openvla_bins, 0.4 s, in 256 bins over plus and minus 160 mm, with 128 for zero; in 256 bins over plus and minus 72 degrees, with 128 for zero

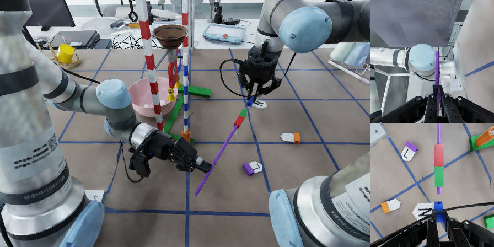R 222 -87 662, 1 68 73, -86 -37 36, 16. L 52 111 505, 86 36 -36, 2 69 73, 7. Camera 579, -2 -68 -73

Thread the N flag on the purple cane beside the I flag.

129 128 128 128 128 128 0 128 128 128 128 128 128 0
